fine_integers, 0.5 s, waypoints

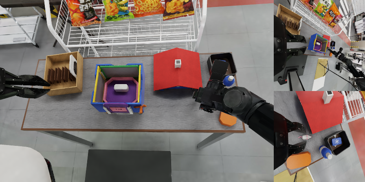R 414 -384 18, 29 -12 -95, -37 -93 0, 41. L 386 177 284, 16 -68 -71, -97 -23 0, 18. Camera 135 -192 839, 37 11 -92, 0 -99 -12
41442,-38371,1794,29902,-5709,4734,4143,38582,17722,28385,19891,-15786,8200,1807

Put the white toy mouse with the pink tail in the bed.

41531,-38374,1719,29965,-5741,4711,0,38578,17720,28392,19886,-15790,8194,1922
